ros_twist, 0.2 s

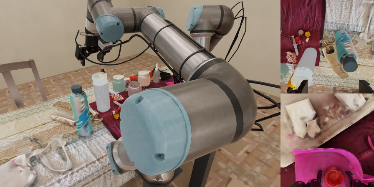R 461 -444 26, -1 0 -100, -83 55 1, 42. L 371 314 425, 47 -1 -88, -3 100 -2, 87. Camera -324 626 688, 66 -56 -50, -65 -76 0

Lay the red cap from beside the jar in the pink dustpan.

right_twist: {linear: {x: 0.000, y: 0.001, z: 0.016}, angular: {x: 0.00, y: 0.00, z: 0.00}}
right_gripper: {position: 0.047}
left_twist: {linear: {x: 0.000, y: 0.000, z: 0.000}, angular: {x: 0.00, y: 0.00, z: 0.00}}
left_gripper: {position: 0.088}
